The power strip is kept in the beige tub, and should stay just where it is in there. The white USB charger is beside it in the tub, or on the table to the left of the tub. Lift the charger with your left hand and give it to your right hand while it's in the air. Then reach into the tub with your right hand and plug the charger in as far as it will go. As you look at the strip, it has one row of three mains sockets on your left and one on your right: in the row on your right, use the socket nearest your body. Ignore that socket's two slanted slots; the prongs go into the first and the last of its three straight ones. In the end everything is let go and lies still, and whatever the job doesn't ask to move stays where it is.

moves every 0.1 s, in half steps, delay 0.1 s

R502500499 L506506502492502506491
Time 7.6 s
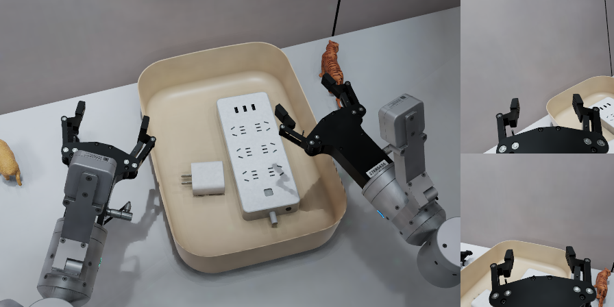C556 R524652371441491580581494559072e605667250 L466648361515489598597522488071e444664218

R506498500 L511512504484502512491
R515496498 L525518506471508525494
R520496498 L537528509458514533500
R524496497 L542530513455518538500
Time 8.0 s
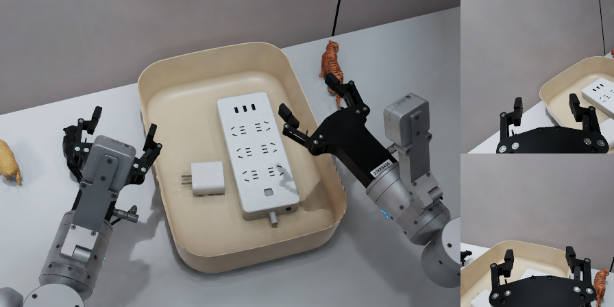C556 R526651370441491580581494559072e606667250 L470654362519509598593530479063e441661221

R524496497 L545532516454522540500
R524496497 L547540517455526538500
R524496497 L542542519457530537500
R522494496 L538548520457532533500
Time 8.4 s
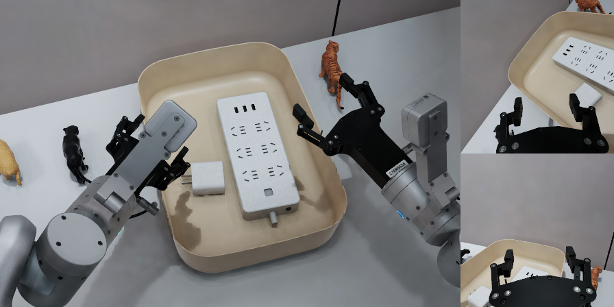C556 R530651370441492580580494559072e609666248 L480665363528548583577540451063e434651237

R520494498 L531550522457534531500
R513496498 L531556522458538529500
R509498499 L525560520458540527500
R504498499 L516556517464536520500
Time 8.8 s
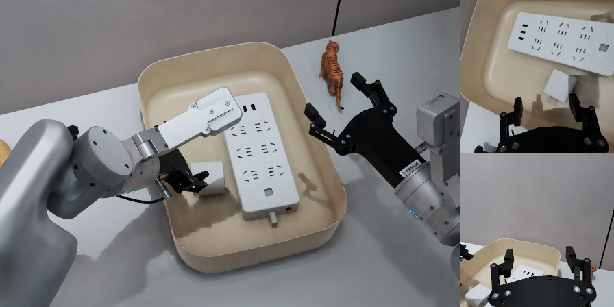C556 R533650370441492580581494559072e611665247 L488679365534577553552532421063e435635256

L510550516468532517500
L503536511478522512500
L503520509488514507500
L501508504493506502500
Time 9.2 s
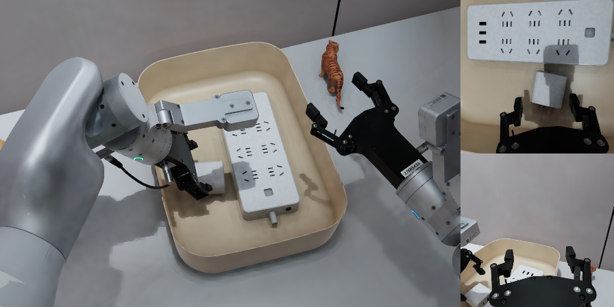C556 R534650370441491580581494559072e611665247 L490689367535589529531519407063e447624270

hold
hold
hold
hold
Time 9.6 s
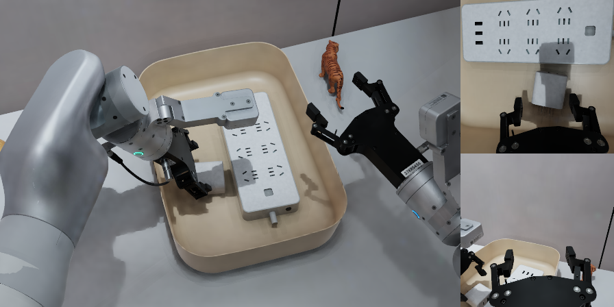C556 R534650369441491580581494559072e611665247 L490690367535590527530517406063e450622272

L502510501
L503522503500502500500
L504532501
L506536500
L507528498
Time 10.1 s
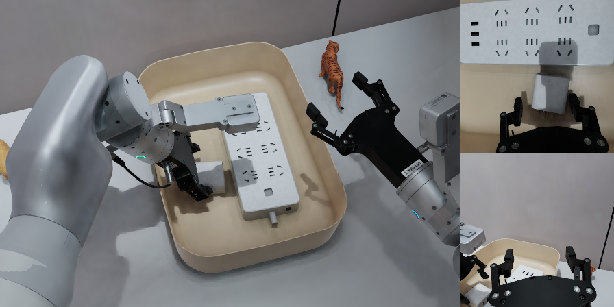C556 R534650369441491580581494559072e611665247 L490693368535590527529517406063e452623273

L505518497
L501510498
L501506498
L501504498
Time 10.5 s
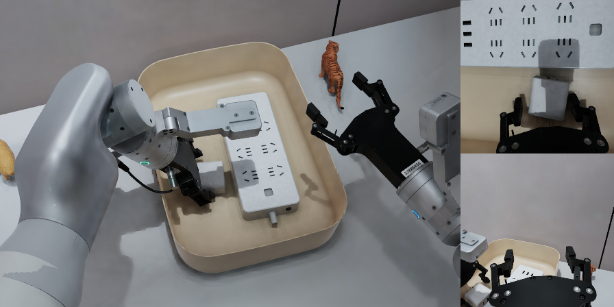C556 R534650369441491580581494559072e611665247 L491696368535590527529517406063e454624273

hold
hold
hold
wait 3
R500500500500500500474 L500500500500500500460
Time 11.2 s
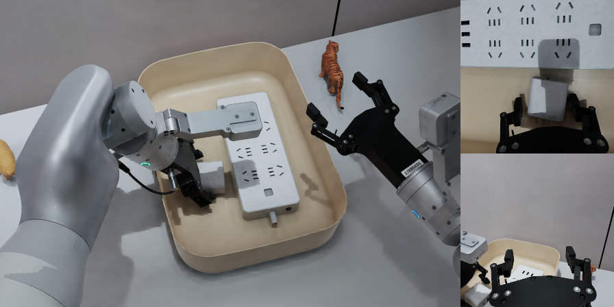C556 R534650369441491580581494559072e611665247 L491696367535590527529517406063e454624273

R500500500500500500474 L500500500500500500460
R500500500500500500482 L500500500500500500460
L500500500500500500460
L500500500500500500460
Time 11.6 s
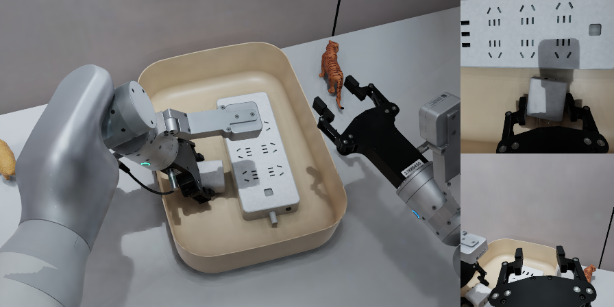C556 R534650369441491580581494559046e611665247 L491696367535590527529517406051e454624273

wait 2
R495504496493498504500 L496480499
R490506493487496509500 L494460498
R477514485472494516500 L494412505
R469522480459494525500 L498374508
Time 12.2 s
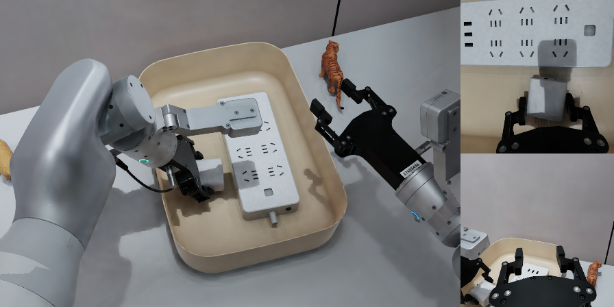C556 R532651368439495579579502561046e610666246 L491692366535590526529516405051e451623272

R459524477456494528500 L518372518521494479490
R457526476454496528500 L535394523540486460490
R455524482451496529500 L534444511541486441490e431580426
R458520487451498529500 L538476505538490432490e462596426
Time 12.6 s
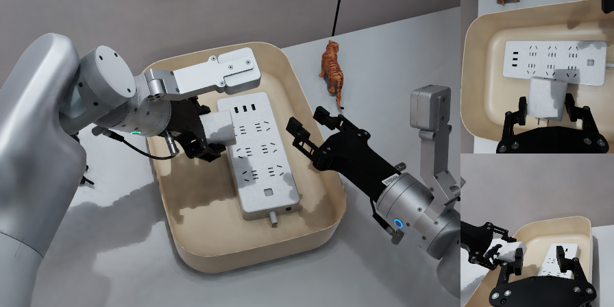C556 R524657364436509576573538557046e602668244 L497669371549575544538527411051e442624267

R465514498455500524500 L530498505528496435490
R471508506460502521500 L532504504521502439490
R483502509474502515500 L523504507513502458490
R491502510484502510500e495500517 L519506506506502475490
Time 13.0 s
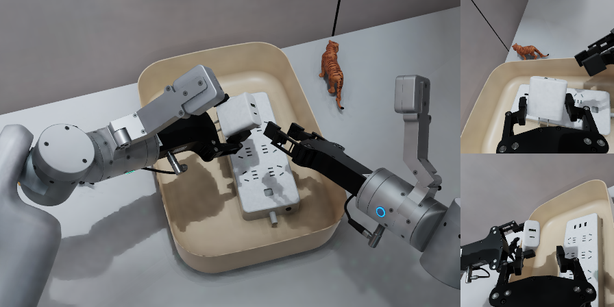C556 R517660363433521571564565541046e590671245 L503666372573538556550525417051e439639257

R498504506491502503500e512498514 L511496504504502487490
L506498502
R496502499
L502496501
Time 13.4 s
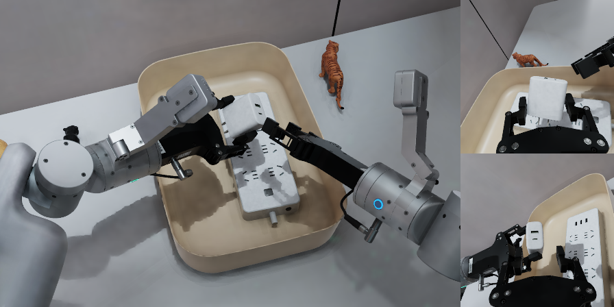C556 R517661364433523571562569537046e590671247 L505666373577531556551523417051e442641257

L502496501
L502496501
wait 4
R491502508499498502500
R481502513
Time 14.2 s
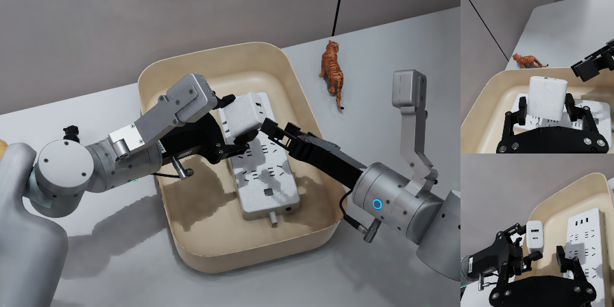C556 R516661364433523571562569537046e590671247 L505666373577531556551523417051e442641257

R470502524498498501500
R463504533e496494547
R465504531e505492545
R473508525
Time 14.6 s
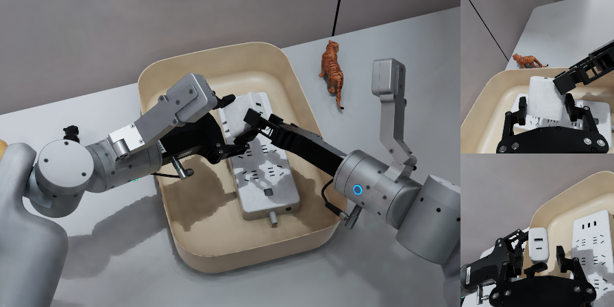C556 R511662369432523570561570537046e588670253 L505666373577531556551523417051e442641257

R482504518
R488502511
R494498505
R498498501e510498507
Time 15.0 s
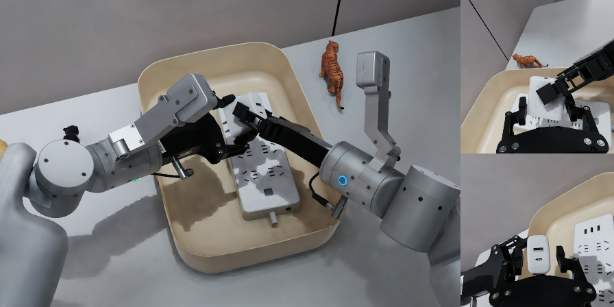C556 R508663372432524570562570537046e588669258 L505666373577531556551523417051e442641257

Re513498506
hold
hold
hold
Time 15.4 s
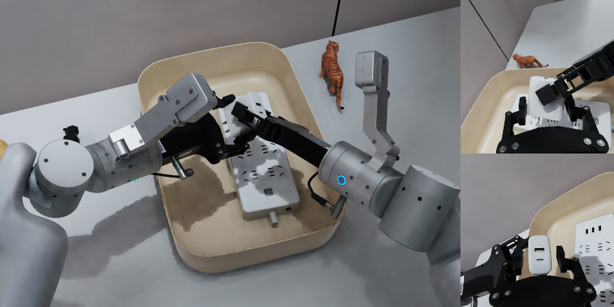C556 R507663372432523569562570537046e589669258 L505666373577531556551523417051e442641257

R500498500499500502460
R500498500499500502460
R500500500500500500466
R500500500500500500473
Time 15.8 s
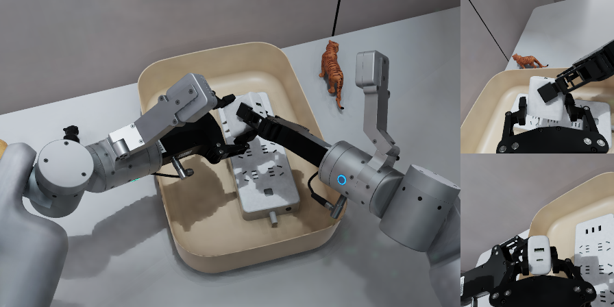C556 R507663372432523569561570537028e589669258 L505666373577530556551523417051e442641257

R500500500500500500473
R500500500500500500473
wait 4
L500500500500500500514
L500500500500500500512
L500500500500500500510
